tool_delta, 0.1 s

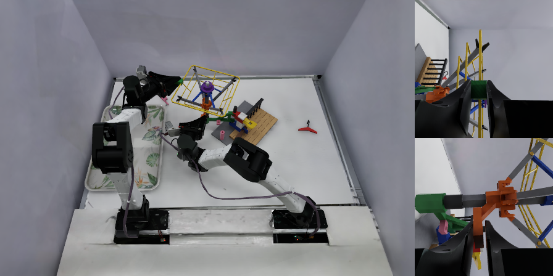R -20 829 573, 19 -1 98, 0 -100 -1, 14. L -125 697 675, 68 2 74, 0 -100 2, 18. Camera 959, 0 87 50, 100 0 0

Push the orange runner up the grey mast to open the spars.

R501512500500500500499 L500500500500500500482
